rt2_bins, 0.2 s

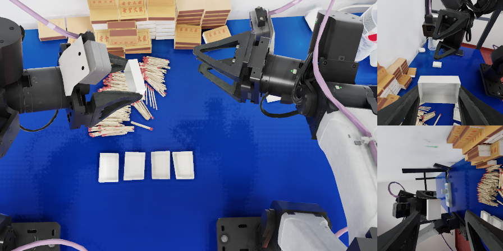R 252 -96 214, 29 93 -23, -4 -23 -97, 57. L 221 16 214, 20 -95 -26, -96 -23 12, 48. Camera -2 0 852, 24 -10 -97, -3 -99 10

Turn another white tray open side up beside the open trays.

0 134 96 118 82 104 127 98 109 151 106 181 137 129 133
